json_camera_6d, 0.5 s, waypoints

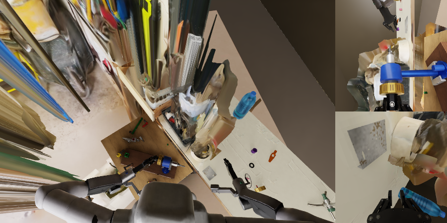R 340 294 1138, -14 -52 84, -29 -79 -54, 18. L -70 268 1106, 84 -47 27, -1 47 88, 24. Camera 1202, 1 -47 -88
{"right": {"position": [0.340, 0.294, 1.138], "rotation": [-0.948, 0.317, 0.037, -0.285, -0.790, -0.542], "gripper": 0.018}, "left": {"position": [-0.070, 0.268, 1.106], "rotation": [0.542, 0.743, -0.393, -0.014, 0.475, 0.880], "gripper": 0.024}}

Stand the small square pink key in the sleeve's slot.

{"right": {"position": [0.369, 0.287, 1.145], "rotation": [-0.962, 0.266, 0.065, -0.265, -0.847, -0.462], "gripper": 0.017}, "left": {"position": [-0.070, 0.268, 1.106], "rotation": [0.543, 0.740, -0.397, -0.003, 0.475, 0.880], "gripper": 0.000}}
